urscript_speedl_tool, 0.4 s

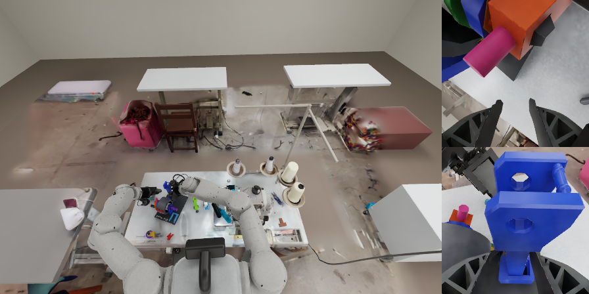R -355 1090 575, -69 68 24, 34 1 94, 32. L -442 1137 598, 50 73 46, -80 60 -9, 33. Camera 1216, -2 75 66, 100 2 0

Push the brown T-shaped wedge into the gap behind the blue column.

speedl(in_tool([-0.007, -0.007, -0.064, 0.01, -0.01, -0.10]), a=5) # right
rq_move(151) # right
speedl(in_tool([0.000, 0.000, 0.000, 0.00, 0.00, 0.00]), a=5) # left
rq_move(151) # left
